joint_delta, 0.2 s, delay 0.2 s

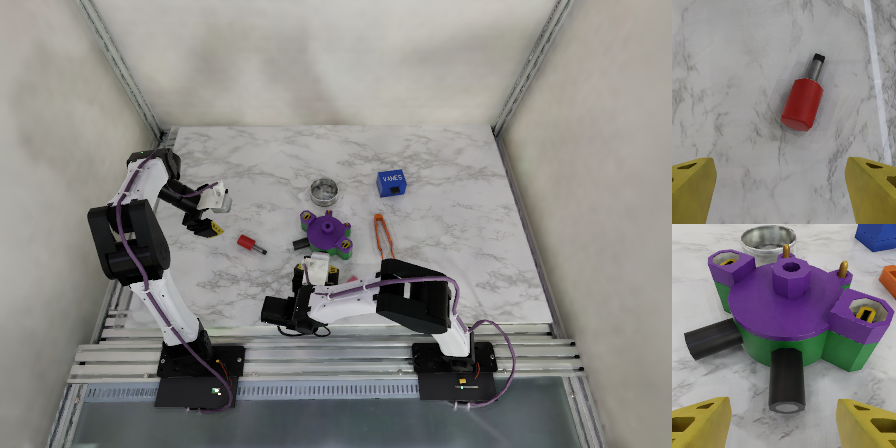R joints 81 117 70 -38 64 85, 214 25 65, 89 -13 -43, -14 -99 1, 54. L joints 13 110 86 -76 34 109, 335 278 109, -2 -58 -82, -100 8 -2, 65. Camera -171 -4 943, 51 -2 -86, -1 -100 1

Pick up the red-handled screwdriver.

R500500500500500500499 L506538463491548568499
